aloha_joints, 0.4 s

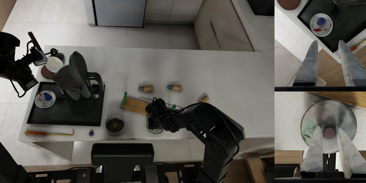R joints 36 113 -41 2 -11 33, 272 -176 52, 31 2 -95, 2 -100 -1, 22. L joints 1 109 -103 63 -5 51, 368 338 275, 34 -6 -94, -72 -65 -22, 29. Camera -5 -3 871, 48 -9 -87, -2 -100 9
[0.017, 1.903, -1.805, 1.105, -0.085, 0.890, 0.30, 0.631, 1.979, -0.713, 0.030, -0.185, 0.580, 0.22]

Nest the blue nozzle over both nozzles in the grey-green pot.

[0.055, 2.046, -1.793, 1.064, -0.074, 0.925, 0.31, 0.631, 1.979, -0.713, 0.030, -0.185, 0.580, 0.10]
